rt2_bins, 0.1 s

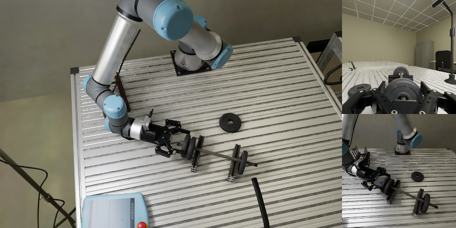R 480 -142 95, 49 87 1, 87 -49 -1, 85. Camera 997 -316 1126, -53 12 -84, 22 98 0

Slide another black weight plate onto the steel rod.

0 128 128 127 128 128 128 36
